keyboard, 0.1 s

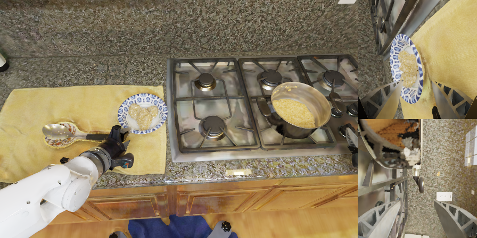R 587 636 389, -18 7 98, -1 -100 7, 46. L -155 692 377, 31 59 74, -22 80 -55, 42. Camera 770, 1 84 54, 100 -2 0

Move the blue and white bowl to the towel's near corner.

L> a3 f1 w1 x1
